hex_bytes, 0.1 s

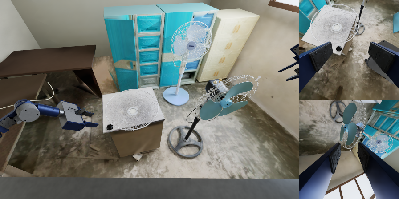R 535 292 416, 12 83 55, -54 -41 74, 35. L -318 617 418, 49 80 34, 57 0 -82, 78. Base. Camera 920, 0 73 68, 100 -1 0

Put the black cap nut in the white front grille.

8008008008008008009D38008008008008008001AC83282A7FA
